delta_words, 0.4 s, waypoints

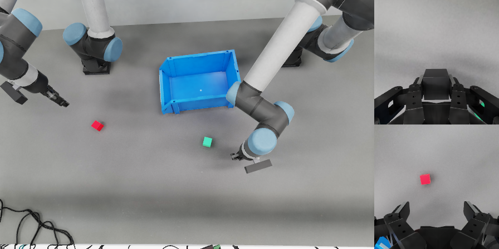R -547 688 345, 1 100 -2, -78 2 63, 85. L 195 883 143, 0 100 1, -96 0 -28, 34. Camera 961, -5 95 31, 100 6 0

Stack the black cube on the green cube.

R right 28 down 116 near 32 tipaway 1 ccw 6 L left 114 up 27 away 67 cw 27 close 34
